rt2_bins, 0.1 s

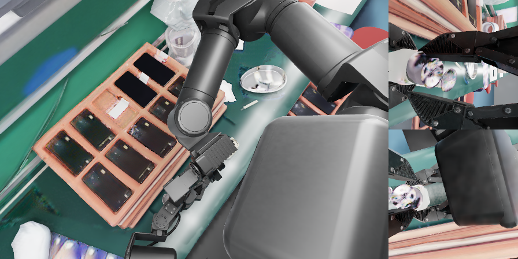R 209 -77 130, 4 -4 -100, 94 -32 5, 43. L 212 -96 75, -8 -93 -37, -100 7 2, 43. Camera 163 56 844, 18 -30 -94, -86 -52 0

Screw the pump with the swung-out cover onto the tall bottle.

0 127 128 128 128 128 129 121 128 128 127 128 128 128 192
